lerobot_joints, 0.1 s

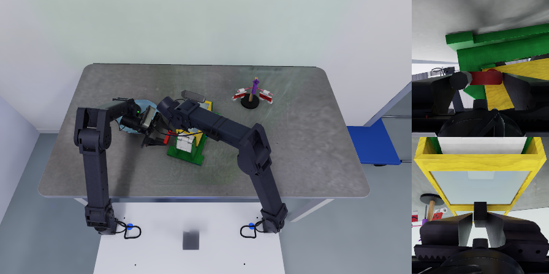R joints 49 125 109 -54 46 60, 408 -11 168, 69 -24 -69, 33 94 1, 16. L joints -7 127 88 -68 65 122, 348 107 82, -23 -89 -40, 93 -32 17, 64. Camera -166 -34 928, 52 -2 -85, -1 -100 2
{"right_j1.pos": 49.5, "right_j2.pos": 125.4, "right_j3.pos": 108.7, "right_j4.pos": -54.0, "right_j5.pos": 46.0, "right_j6.pos": 60.2, "right_grip.pos": 18, "left_j1.pos": -6.5, "left_j2.pos": 127.4, "left_j3.pos": 87.9, "left_j4.pos": -68.1, "left_j5.pos": 65.1, "left_j6.pos": 122.1, "left_grip.pos": 73}

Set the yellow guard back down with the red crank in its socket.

{"right_j1.pos": 49.5, "right_j2.pos": 125.4, "right_j3.pos": 108.7, "right_j4.pos": -54.0, "right_j5.pos": 46.0, "right_j6.pos": 60.2, "right_grip.pos": 1, "left_j1.pos": -8.4, "left_j2.pos": 126.9, "left_j3.pos": 87.2, "left_j4.pos": -65.1, "left_j5.pos": 65.7, "left_j6.pos": 120.3, "left_grip.pos": 61}
